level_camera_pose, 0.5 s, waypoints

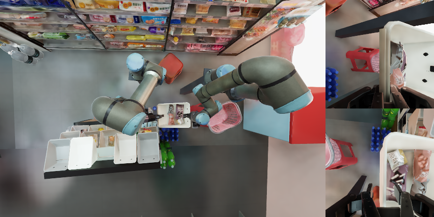R 285 1091 -92, -6 100 0, -100 -6 -6, 49. L 67 1176 -107, 82 57 5, 57 -82 3, 7. Camera 940, 6 100 -3, 100 -6 0
R571773227494600500400494494049 L517794223582557505557418503007

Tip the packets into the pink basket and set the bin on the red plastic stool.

R571774227494600500400494494009 L517794223582557505557418503000
